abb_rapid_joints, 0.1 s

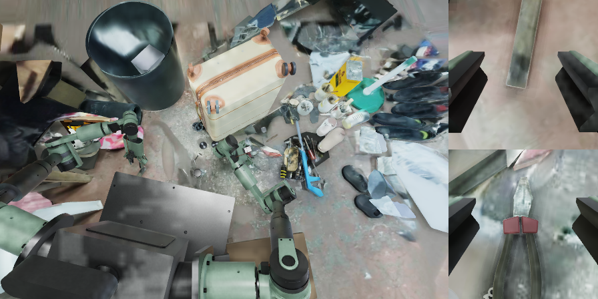R joints 131 -89 -126 -66 -1 101 103, 467 -311 91, 28 -48 -83, -86 -52 1, 63. L joints 52 81 -38 -75 -66 105 126, 263 286 120, -53 7 -85, 14 99 0, 49. Camera 175 -213 1311, 22 4 -97, 21 -98 1
T_ROB_R: MoveAbsJ [131.3,-88.6,-126.5,-65.9,-0.9,101.1,102.6], vmax, fine, tool0;
T_ROB_R: g_MoveTo 62.9;
T_ROB_L: MoveAbsJ [51.7,80.8,-38.1,-75.0,-65.6,105.0,126.5], vmax, fine, tool0;
T_ROB_L: g_MoveTo 49.0;

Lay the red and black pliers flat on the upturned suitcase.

T_ROB_R: MoveAbsJ [131.2,-88.7,-126.6,-65.7,-1.1,100.7,103.2], vmax, fine, tool0;
T_ROB_R: g_MoveTo 63.7;
T_ROB_L: g_MoveTo 50.0;
